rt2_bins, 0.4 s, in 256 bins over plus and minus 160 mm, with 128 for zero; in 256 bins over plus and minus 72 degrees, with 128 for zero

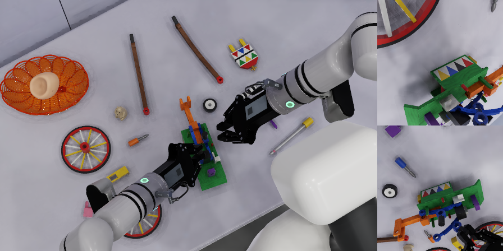R 270 -9 195, 20 59 -79, -87 48 14, 15. L 284 33 104, 24 -80 -56, 80 -16 57, 10. Camera 14 224 1205, 28 -17 -94, -53 -85 0

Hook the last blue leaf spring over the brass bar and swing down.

0 128 128 128 128 128 128 195 138 125 126 135 152 129 255
